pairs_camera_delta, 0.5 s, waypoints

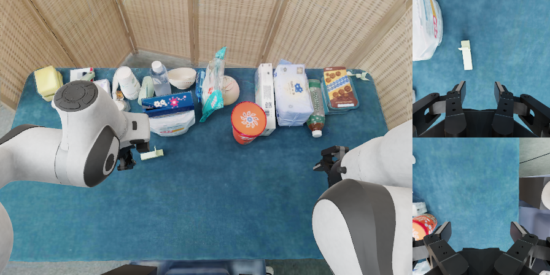R 245 113 525, -4 35 93, -9 93 -36, 85. L -217 47 704, -2 36 93, 14 93 -35, 42. Camera 828, 2 -37 -93

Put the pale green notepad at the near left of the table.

L: position x=+14 y=-8 z=+80 rotation rx=-0.7 ry=-1.9 rz=-4.3 grip=+1
